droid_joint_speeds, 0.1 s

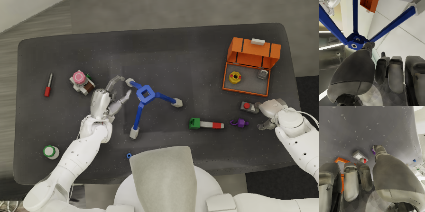R joints 68 -92 -4 105 -102 11 -1, 352 -404 62, -11 6 -99, -99 10 11, 52, tips -53 -67 198, -50 -127 197, -23 -77 97, -4 -81 91, 15 -88 82. L joints 32 -43 32 83 -74 -43 28, 506 111 175, 50 -86 -10, 79 41 45, 40, tips -47 73 199, -45 124 198, -21 75 100, -1 76 94, 18 83 84. Camera 75 26 1538, 24 -2 -97, -10 -100 0

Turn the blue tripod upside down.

[0.00, 0.00, 0.00, 0.00, 0.00, 0.00, 0.00, 0.44, 0.000, 0.000, 0.000, 0.000, 0.000, 0.000, 0.000, 0.000, 0.000, 0.000, 0.000, 0.000, 0.000, 0.000, 0.000, -0.04, 0.01, -0.01, -0.02, 0.00, -0.02, 0.03, 0.60, 0.000, 0.000, 0.000, 0.000, 0.000, 0.000, 0.000, 0.000, 0.000, 0.000, 0.000, 0.000, 0.000, 0.000, 0.000]
